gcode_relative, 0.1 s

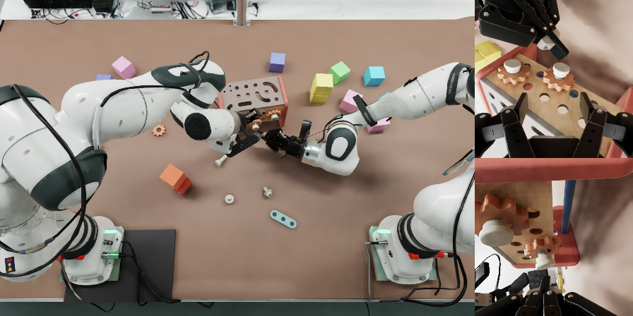R 361 -53 79, 40 91 -10, -16 -4 -99, 0. L 387 -14 136, 46 -40 -79, -27 79 -55, 67. Camera -87 27 1040, 35 0 -94, 0 -100 0

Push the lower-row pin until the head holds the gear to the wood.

T1 G91 G1 X0.0 Y0.0 Z0.0 A0.0 B0.0 C0.0 S0.0
T2 G91 G1 X0.0 Y0.0 Z0.0 A0.0 B0.0 C0.0 S66.7
